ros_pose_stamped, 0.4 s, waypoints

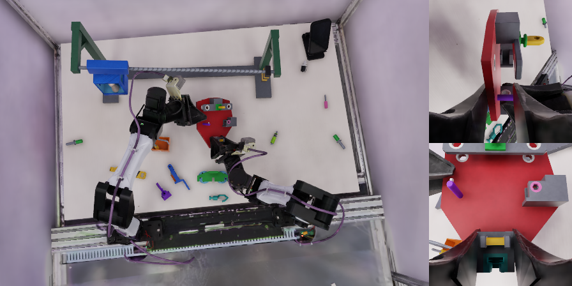R 291 -26 137, 97 20 -10, 12 -84 -54, 38. L 367 27 185, 29 -82 -49, -33 -57 75, 27. Camera 40 21 1391, 19 -3 -98, -10 -99 1
right_pose: {position: {x: 0.2912, y: -0.0260, z: 0.1368}, orientation: {x: -0.728, y: 0.134, z: -0.622, w: 0.253}}
right_gripper: {position: 0.0381}
left_pose: {position: {x: 0.3671, y: 0.0267, z: 0.1853}, orientation: {x: 0.860, y: -0.077, z: 0.211, w: 0.457}}
left_gripper: {position: 0.0270}

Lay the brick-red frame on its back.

right_pose: {position: {x: 0.2927, y: -0.0235, z: 0.1444}, orientation: {x: -0.718, y: 0.143, z: -0.627, w: 0.264}}
right_gripper: {position: 0.0000}
left_pose: {position: {x: 0.3535, y: 0.0595, z: 0.2047}, orientation: {x: 0.863, y: -0.076, z: 0.210, w: 0.453}}
left_gripper: {position: 0.0275}
